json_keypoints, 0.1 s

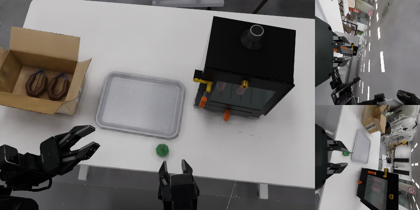R 300 1 111, 82 21 -53, 25 -97 0, 40. L 316 209 205, 51 -79 35, -86 -49 14, 37. Camera 153 21 894, 37 6 -93, 17 -99 0
{"right": {"points": [201.3, -24.0, 175.1, 292.3, 30.3, 111.4, 307.1, -27.6, 111.3]}, "left": {"points": [254.9, 303.9, 162.6, 291.1, 195.3, 208.5, 340.0, 223.3, 200.8]}}

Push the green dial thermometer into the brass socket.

{"right": {"points": [195.8, -15.4, 172.1, 285.8, 42.1, 109.7, 302.2, -15.8, 109.1]}, "left": {"points": [254.8, 303.9, 162.4, 290.9, 195.2, 208.3, 340.3, 223.6, 200.5]}}
